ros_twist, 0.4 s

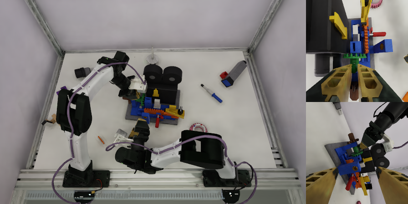R 208 80 115, 99 5 -12, 13 -38 92, 79. L 359 86 123, -7 -51 -86, -98 18 -3, 12. Camera -159 -4 966, 49 2 -87, 0 -100 -2

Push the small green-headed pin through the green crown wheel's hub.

right_twist: {linear: {x: 0.000, y: 0.000, z: 0.000}, angular: {x: 0.00, y: 0.00, z: 0.00}}
right_gripper: {position: 0.080}
left_twist: {linear: {x: 0.004, y: -0.009, z: 0.024}, angular: {x: -0.08, y: -0.04, z: 0.00}}
left_gripper: {position: 0.000}
